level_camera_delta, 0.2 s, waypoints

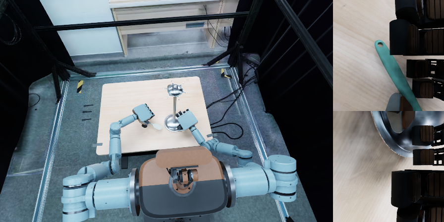R 81 1220 620, 6 97 23, 11 22 -97, 14, tips -72 -81 100, -70 -101 105, -49 -116 107, -14 -82 62, 5 -92 53. L -169 1212 624, -37 93 -1, 45 19 87, 10, tips -72 84 98, -70 109 105, -43 107 97, -12 82 61, 8 91 52. Camera 1238, -2 87 50, 100 2 0

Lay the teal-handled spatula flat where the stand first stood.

R500500500500500500502t499500501i500500500m500501500r500500500l500500500 L500502500500500500498i500500500m500500500l500500500
